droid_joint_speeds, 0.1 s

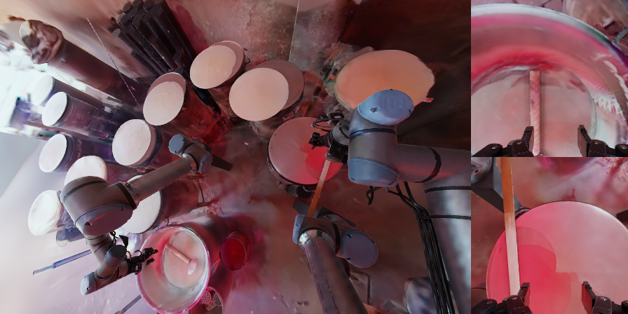R joints 108 -107 121 -101 -87 17, 284 -207 979, -5 3 -100, -2 100 3, 61. L joints -96 -50 82 -120 -80 -101, -709 338 788, 1 -18 -98, 99 10 0, 53. Camera 46 -82 1595, 6 30 -95, 48 -84 -24

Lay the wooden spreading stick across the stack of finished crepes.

[-0.35, -0.40, 0.53, -0.19, -0.09, -0.50, 0.30, 0.00, 0.00, 0.00, 0.00, 0.00, 0.00, 0.40]
